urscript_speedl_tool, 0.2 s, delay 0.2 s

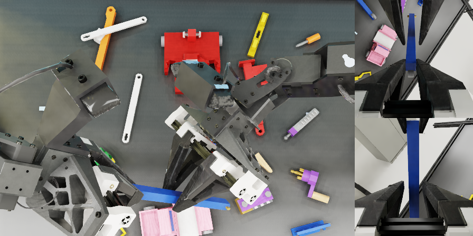R -11 521 44, -66 27 -70, -54 48 69, 23. L -57 466 47, 63 78 -4, 55 -48 -68, 12. Camera 780, -1 96 27, 100 1 0

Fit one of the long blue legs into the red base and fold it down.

speedl(in_tool([-0.043, 0.024, -0.127, -0.19, -0.17, 0.08]), a=5) # right
rq_move(152) # right
speedl(in_tool([0.000, 0.000, 0.000, 0.00, 0.00, 0.00]), a=5) # left
rq_move(255) # left
